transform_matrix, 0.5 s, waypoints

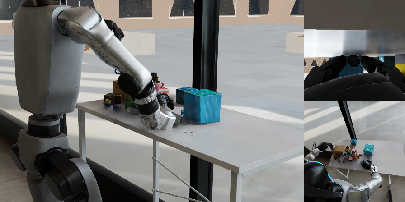R 330 -140 15, 86 0 -51, 1 100 1, 26, tips -25 62 125, -25 94 117, -53 38 50. L 326 166 209, -7 -60 -80, 85 -45 27, 16, tips 20 71 120, 21 91 122, 50 39 48. Camera -589 -1060 372, 65 72 -22, 74 -67 1
right matrix: -0.510 0.005 0.860 0.330 0.013 1.000 0.002 -0.140 -0.860 0.013 -0.510 0.015; gripper: 0.026; thumb: -0.025 0.062 0.125; index: -0.025 0.094 0.117; middle: -0.053 0.038 0.050
left matrix: 0.518 0.853 -0.066 0.326 0.664 -0.449 -0.598 0.166 -0.540 0.266 -0.799 0.209; gripper: 0.016; thumb: 0.020 0.071 0.120; index: 0.021 0.091 0.122; middle: 0.050 0.039 0.048

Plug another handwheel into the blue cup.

right matrix: -0.508 0.010 0.861 0.331 0.016 1.000 -0.001 -0.140 -0.861 0.013 -0.509 0.016; gripper: 0.000; thumb: -0.025 0.064 0.124; index: -0.024 0.093 0.117
left matrix: 0.518 0.853 -0.065 0.326 0.664 -0.449 -0.598 0.166 -0.539 0.267 -0.799 0.209; gripper: 0.023; thumb: 0.020 0.072 0.120
